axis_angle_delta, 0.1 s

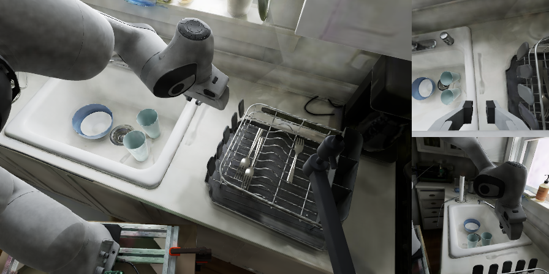R 396 -294 214, 14 5 -99, -39 -91 -10, 18. Camera -113 -349 848, 51 2 -86, 4 -100 0

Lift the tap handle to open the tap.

position: 4.2 8.3 -0.7; rotation: -0.68 -0.58 -0.45 4.5; gripper: 2.0
